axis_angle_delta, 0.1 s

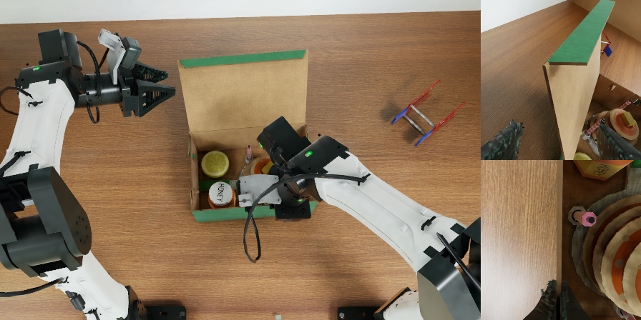R 224 -34 87, -3 24 -97, 100 7 -2, 2. L 429 179 220, 31 -89 -33, -85 -41 33, 54. Camera 17 12 867, 36 3 -93, 0 -100 -3

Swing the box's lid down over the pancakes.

right gripper: 0.0
left position: -0.1 0.2 -0.5; rotation: -0.77 0.64 -0.01 4.5; gripper: 5.4
